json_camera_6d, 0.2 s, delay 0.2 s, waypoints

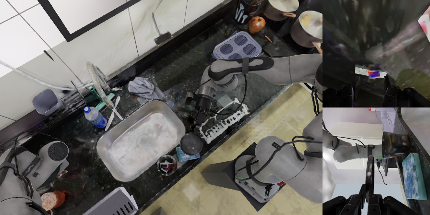R 163 115 914, -31 91 -27, 1 29 96, 10. L -591 248 962, -62 26 74, 1 95 -32, 45. Camera 1027, 0 -32 -95
{"right": {"position": [0.163, 0.115, 0.914], "rotation": [-0.950, -0.297, 0.100, 0.011, 0.290, 0.957], "gripper": 0.010}, "left": {"position": [-0.591, 0.248, 0.962], "rotation": [0.785, 0.189, 0.591, 0.013, 0.947, -0.320], "gripper": 0.045}}

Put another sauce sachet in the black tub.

{"right": {"position": [0.163, 0.114, 0.914], "rotation": [-0.949, -0.297, 0.102, 0.014, 0.285, 0.958], "gripper": 0.000}, "left": {"position": [-0.597, 0.254, 0.965], "rotation": [0.780, 0.213, 0.588, -0.011, 0.945, -0.327], "gripper": 0.045}}
